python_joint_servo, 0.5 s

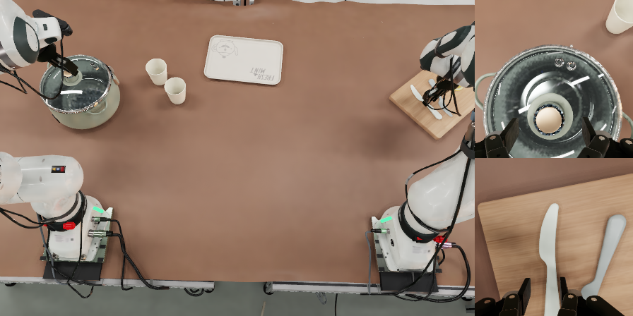R joints 13 17 -30 -137 19 152 -64, 469 -690 55, 0 0 -100, 51 -86 0, 38. L joints 7 -19 4 -154 -10 145 45, 441 590 213, 21 -10 -97, -44 -90 0, 77. Camera -297 24 1180, 41 0 -91, 3 -100 2
right.servo_j([0.230, 0.302, -0.528, -2.396, 0.332, 2.646, -1.111])
right.gripper.move(0.038)
left.servo_j([0.115, -0.334, 0.070, -2.682, -0.183, 2.532, 0.781])
left.gripper.move(0.077)

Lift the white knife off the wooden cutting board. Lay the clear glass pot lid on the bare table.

right.servo_j([0.203, 0.371, -0.494, -2.363, 0.367, 2.669, -1.134])
left.servo_j([0.091, -0.275, 0.090, -2.701, -0.223, 2.616, 0.827])
left.gripper.move(0.076)
